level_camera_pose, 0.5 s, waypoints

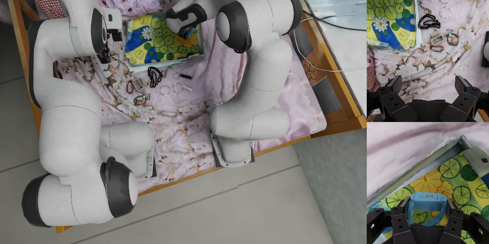R 24 1155 619, 14 98 -11, -50 -2 -87, 53. L -270 875 402, -2 100 -1, 12 -1 -99, 85. Camera 1214, 0 99 16, 100 0 0
R506789405514598489450498413053 L432719351498600499512499401085

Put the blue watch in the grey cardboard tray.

R508793407515598491450500413013
